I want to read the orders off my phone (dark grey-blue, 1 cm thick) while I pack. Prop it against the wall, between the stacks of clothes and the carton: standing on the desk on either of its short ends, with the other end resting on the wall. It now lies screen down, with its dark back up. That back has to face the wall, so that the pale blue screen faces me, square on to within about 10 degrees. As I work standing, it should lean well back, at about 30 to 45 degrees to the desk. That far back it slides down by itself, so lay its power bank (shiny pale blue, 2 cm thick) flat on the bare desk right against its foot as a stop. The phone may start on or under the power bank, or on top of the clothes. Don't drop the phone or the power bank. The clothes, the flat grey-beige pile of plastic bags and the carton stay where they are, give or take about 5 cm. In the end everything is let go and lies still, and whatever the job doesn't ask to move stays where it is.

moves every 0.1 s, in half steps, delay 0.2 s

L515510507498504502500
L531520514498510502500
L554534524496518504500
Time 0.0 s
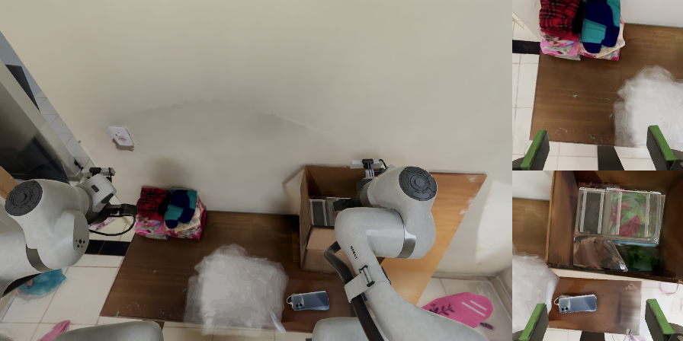C547 R574676368498589546600499505090e564629218 L394674365500588548600498504090e414629216

L575544535494524504500
L579546539494526504500
L583548542494528504500
L585548544494530504500
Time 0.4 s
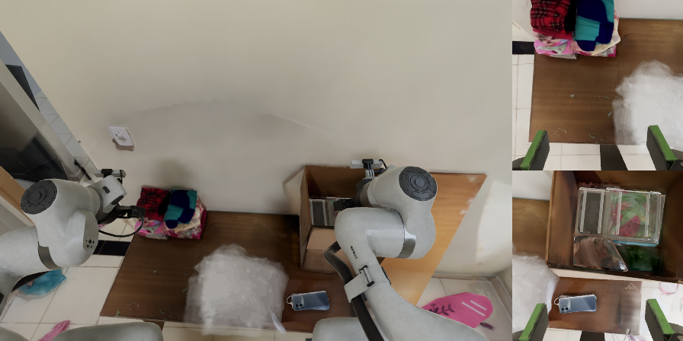C547 R574676368498589546600499505090e564629218 L401679367501589546600500496090e411627219

L589550544494530504500
L573538535496524502500
L573540535496524500500
L575540537496526500500
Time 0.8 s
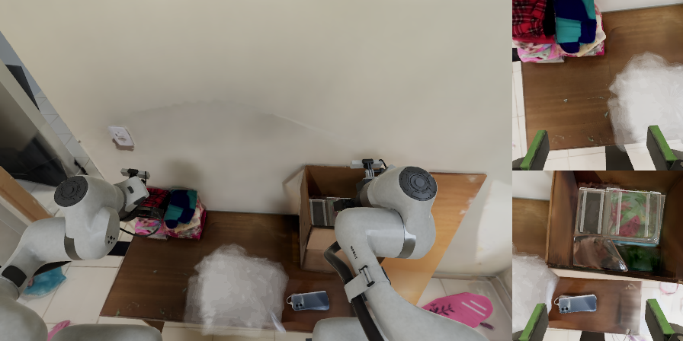C547 R574676368498589546600499505090e564629218 L412687372504591542599504484090e407620225

L585544540494528502500
L573534535496524500500
L577536535494524502500
L579536537494526502500
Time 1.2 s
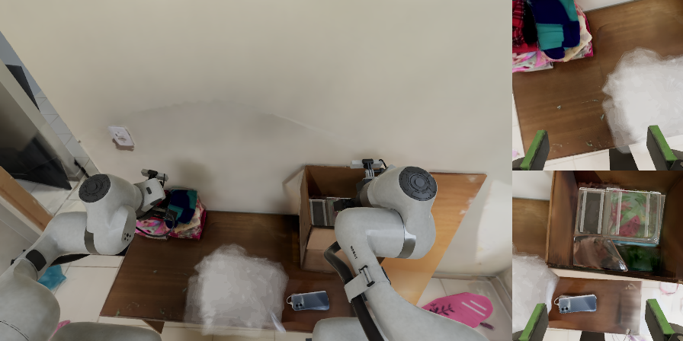C547 R574676368498589546600499505090e564629218 L421693376506592540596505473090e405615233

L589540538494528502500
L572530531496524500500
L576536523494524500500
L577540513494526500500
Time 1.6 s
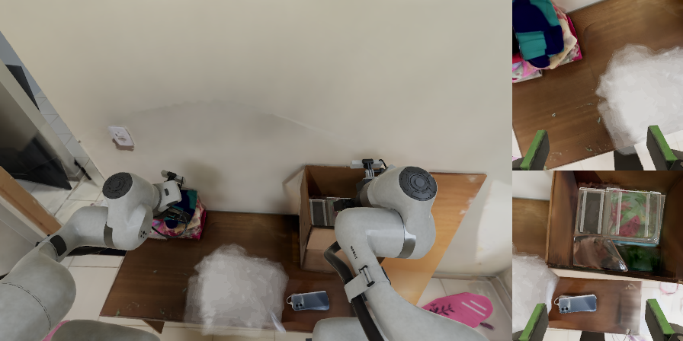C547 R574676368498589546600499505090e564629218 L431700379508593536592507462090e404610242

L587546506494528502500
L592550494494530502500
L593552485492530503500
L591554478492530501500
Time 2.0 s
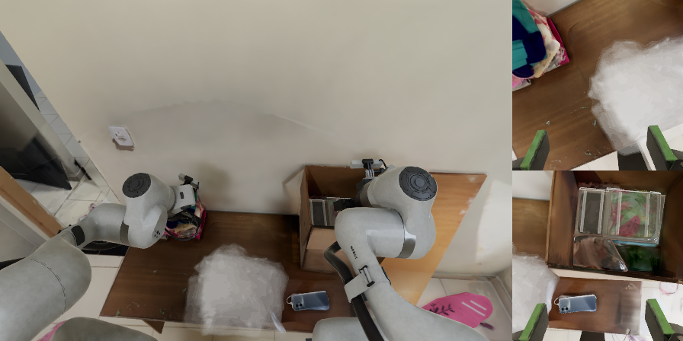C547 R574676368498589546600499505090e564629218 L440706379509594532587508452090e404607250

L569540483494524500500
L569542481496524500500
L570544475496524500500
L580552468494528500500
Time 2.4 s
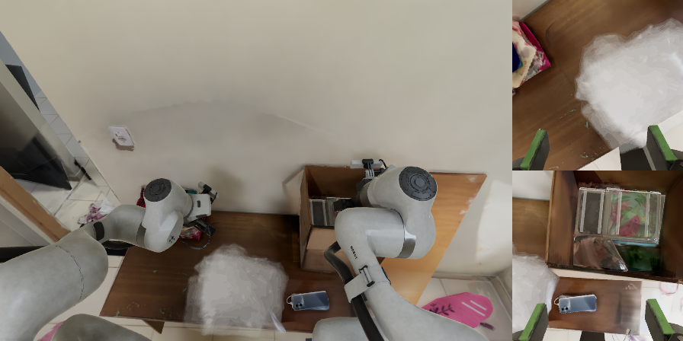C547 R574676368498589546600499505090e564629218 L450714375510596527580508441090e405605257

L566544473496522500500
L566546471496522500500
L568550471496524500500
L576556465494526500500
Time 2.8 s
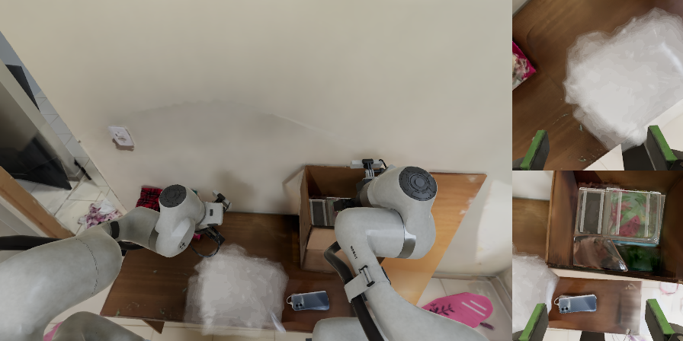C547 R574676368498589546600499505090e564629218 L459720371511597524573508432090e407603263

L564546471494522500500
L566548469494522500500
L570548471494524500500
L580552468494526500500
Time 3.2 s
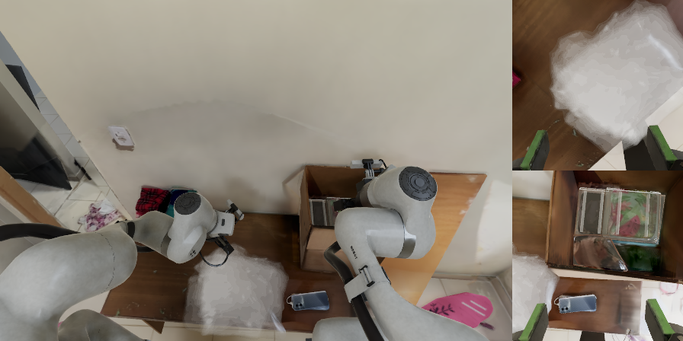C547 R574676368498589546600499505090e564629218 L467728366511597520565508425090e409602269

L571542477494522500500
L573544477494522500500
L577548477494524500500
L584552472494526500500
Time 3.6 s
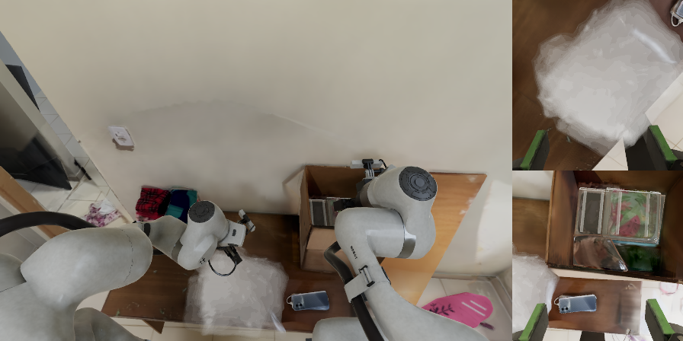C547 R574676368498589546600499505090e564629218 L475734361511598516557507418090e414602275

L571544477494522500500
L572546475494522502500
L574550475494524502500
L580554472494528502500
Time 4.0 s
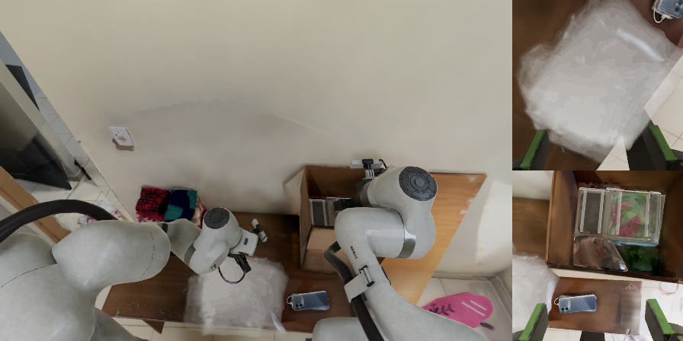C547 R574676368498589546600499505090e564629218 L484741356510599512548506412090e419603283

L567544479496524502500
L569548479496526504500
L571550479496526504500
L578556474494528504500
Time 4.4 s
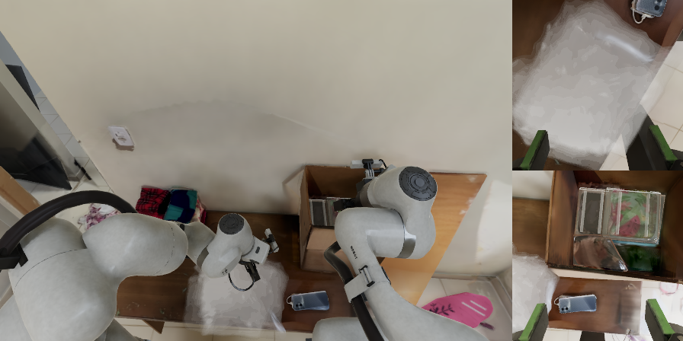C547 R574676368498589546600499505090e564629218 L493748352510599508538503408090e425605290

L569546479496522502500
L573550481496520502500
L575552483496520502500
L583556480496520504500
